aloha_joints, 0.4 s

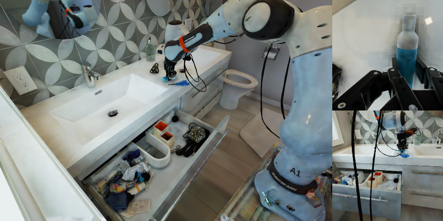R joints -26 40 21 -88 -23 137 -68, 753 -124 20, 22 -9 -97, -93 27 -23, 27. Camera 55 500 520, 58 -50 -64, -65 -76 0
[-0.446, 0.690, 0.364, -1.535, -0.403, 2.390, -1.187, 0.32]

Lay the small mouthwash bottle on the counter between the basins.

[-0.453, 0.702, 0.367, -1.520, -0.401, 2.393, -1.213, 0.53]
